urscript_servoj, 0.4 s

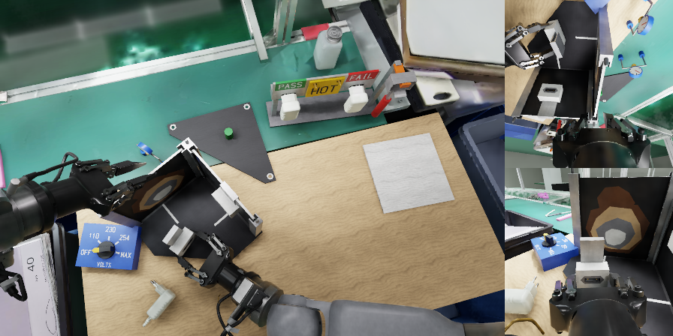R joints -156 -75 90 109 85 4 27, 376 274 38, 31 85 -42, 94 -34 1, 56. L joints 39 21 -8 -111 85 -35 -25, 476 337 222, 59 -40 -70, 52 85 -4, 27. Camera 363 114 768, 28 7 -96, 23 -97 0
servoj([-2.7144, -1.3119, 1.5775, 1.8986, 1.4758, 0.0779, 0.4668]) # right
rq_move(92) # right
servoj([0.6872, 0.3675, -0.1317, -1.9445, 1.4901, -0.6077, -0.4293]) # left
rq_move(178) # left

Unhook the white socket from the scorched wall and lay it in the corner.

servoj([-2.7098, -1.3135, 1.5747, 1.8981, 1.4787, 0.0788, 0.4673]) # right
rq_move(210) # right
servoj([0.5763, 0.4774, 0.1065, -1.9536, 1.5864, -0.4125, -0.5796]) # left
rq_move(179) # left
